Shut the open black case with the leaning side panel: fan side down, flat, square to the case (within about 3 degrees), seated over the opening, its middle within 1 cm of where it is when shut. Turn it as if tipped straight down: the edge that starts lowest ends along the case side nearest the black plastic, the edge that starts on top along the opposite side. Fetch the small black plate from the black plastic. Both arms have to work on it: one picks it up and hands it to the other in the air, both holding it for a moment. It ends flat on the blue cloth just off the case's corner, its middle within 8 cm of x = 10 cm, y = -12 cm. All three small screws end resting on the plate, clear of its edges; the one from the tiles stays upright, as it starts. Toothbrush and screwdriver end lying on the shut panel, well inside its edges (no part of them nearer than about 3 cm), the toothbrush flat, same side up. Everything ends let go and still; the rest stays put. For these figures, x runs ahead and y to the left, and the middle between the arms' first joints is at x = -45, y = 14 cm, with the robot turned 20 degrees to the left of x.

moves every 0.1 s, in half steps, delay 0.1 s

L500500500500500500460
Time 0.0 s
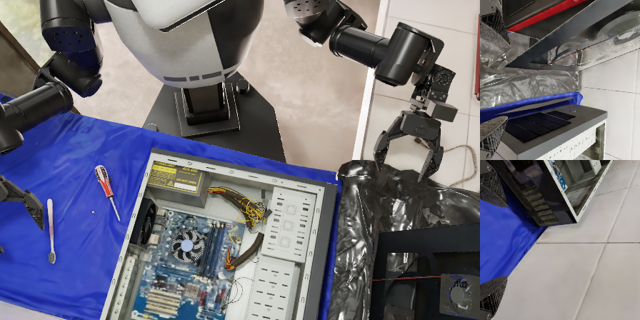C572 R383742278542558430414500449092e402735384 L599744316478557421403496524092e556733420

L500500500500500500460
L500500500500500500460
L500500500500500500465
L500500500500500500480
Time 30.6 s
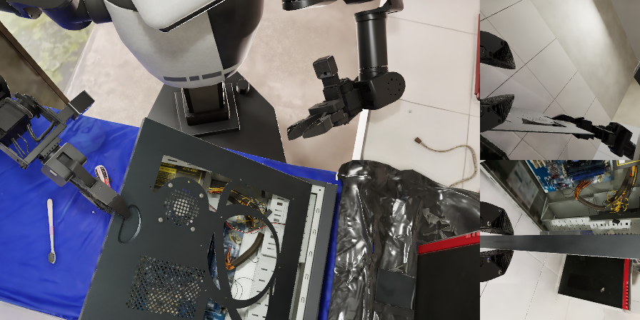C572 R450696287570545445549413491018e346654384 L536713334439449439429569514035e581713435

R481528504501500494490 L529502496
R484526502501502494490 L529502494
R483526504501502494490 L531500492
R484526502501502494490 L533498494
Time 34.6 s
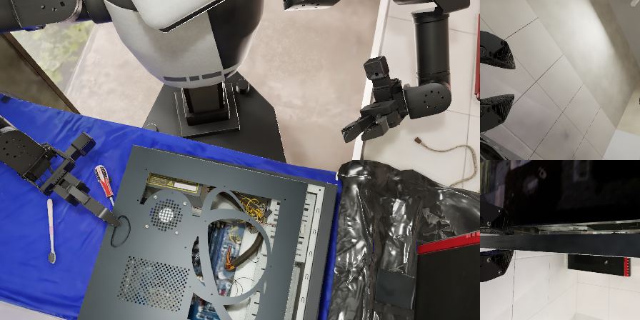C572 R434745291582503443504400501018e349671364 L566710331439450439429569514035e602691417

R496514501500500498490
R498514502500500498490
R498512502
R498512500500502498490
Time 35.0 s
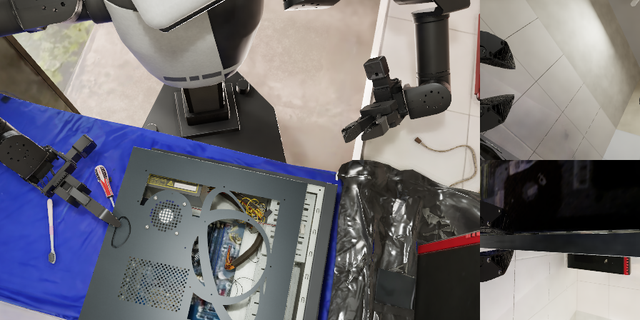C572 R434747291582501443502400501018e350673362 L566710331439450439429569514035e603691417

R496512499
R496512499500500498490
R496510499498500498490
R498510502
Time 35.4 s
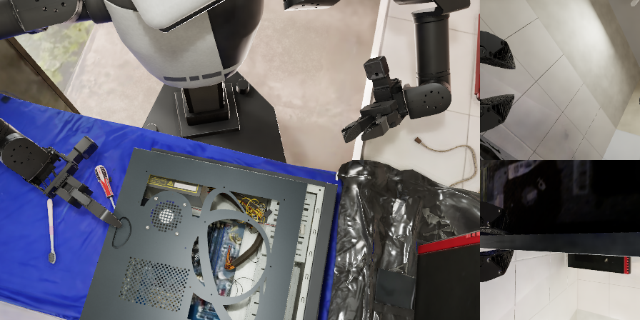C572 R433749291582499443500400501018e351675360 L566710331439450439429569514035e603691417

R498510502500502498490
R496512499
R496512499500500498490
R496510499
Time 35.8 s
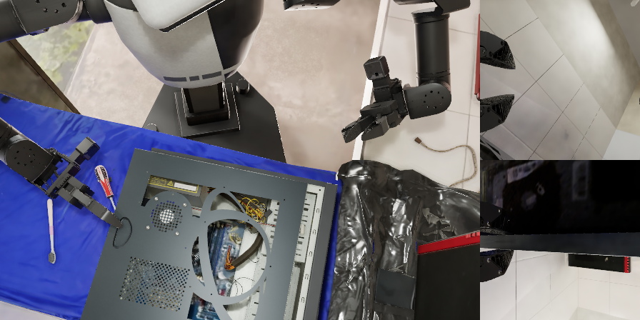C572 R433751291582498443498400502018e351677359 L566710331439450439429569514035e603691417

R498506502
R498504502
R498502500
R498502502
R498502502
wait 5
R498502500500500500521
R498502500500500498521
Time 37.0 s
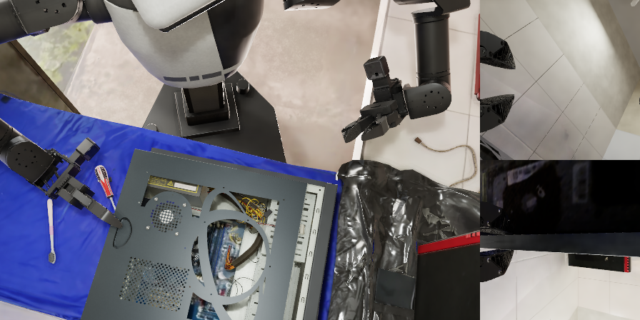C572 R433751291582498443498400502019e352677358 L566710331439450439429569514035e603691417

R500502500500500500517
R502502500500500500507
hold
hold
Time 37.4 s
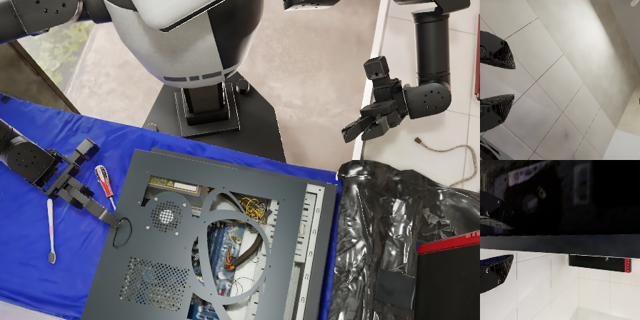C572 R433752291582497443498400502037e352677358 L566710331439450439429569514035e603691417

hold
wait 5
R476494499e495492507
R420480497e487476524
R371466497e481462538
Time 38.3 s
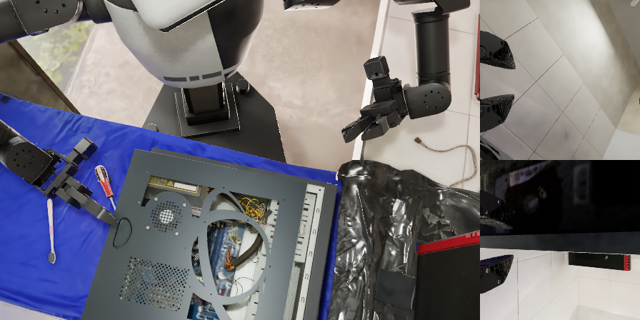C572 R427750292583497444496400501037e351676360 L566710331439450439429569514035e603691417

R384468495e486468532
R446486495e494486513
R491494495
R502496498
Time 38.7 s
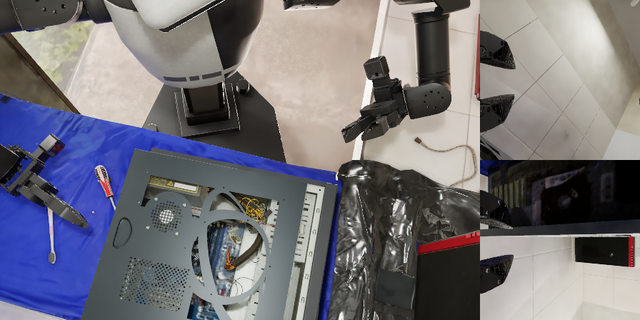C572 R412747291582498442498400501037e349672364 L566710331439450439429569514035e603691417

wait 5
R529500492e503504494
R590502478e509516479
R639498472e514524468
R621492484e514522472
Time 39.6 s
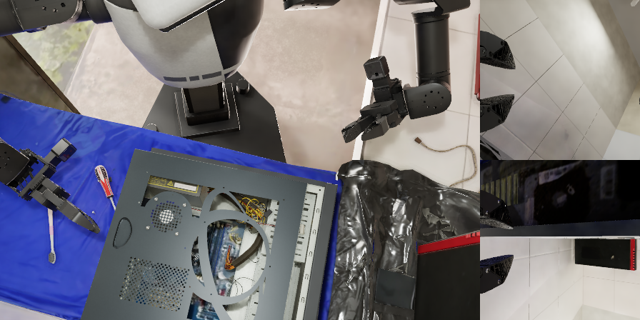C572 R423747287581498442499400502037e350673362 L566710331439450439429569514035e603691417

R561490498e506510487
R512500502
hold
hold
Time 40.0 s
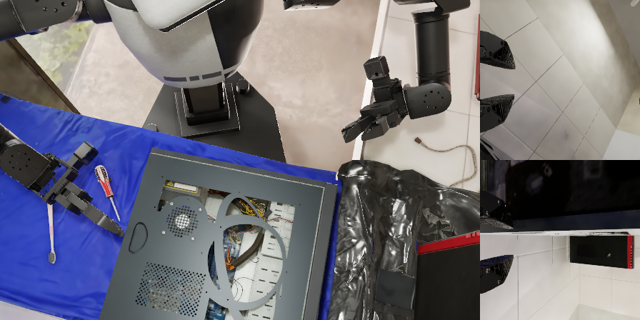C572 R434746286582497443498400502037e351675359 L566710331439450439429569514035e603691417

hold
R498502498e500500500
R493502489502506500500e500500502
R483502478506512499500e497498504
R474502470508516499500e497496504
R463504461508520499500e497494506
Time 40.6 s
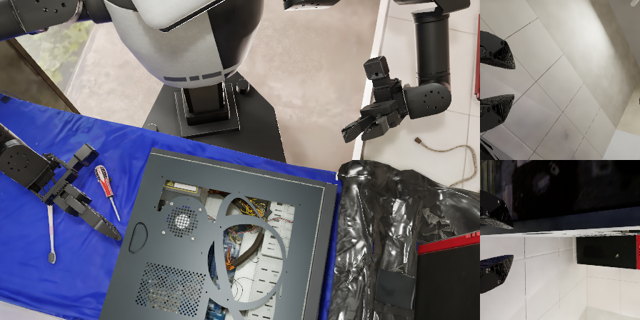C572 R431747282577499436497400498037e351675359 L566710331439450439429569514035e603691417

R454504451510524499500e497494506
R445506446514528500500e497492508
R435508445516532498500e495490509
R427510446517534496500e495492509
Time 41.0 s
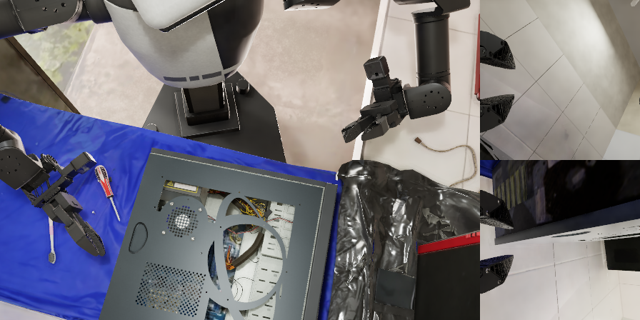C572 R419749271562506422495401488037e350673361 L566710331439450439429569514035e603691417

R418516449519536496500e495490509
R411522456523538495500e494490511
R408526464525540493500e494488513
R403528471527540492500e494488513
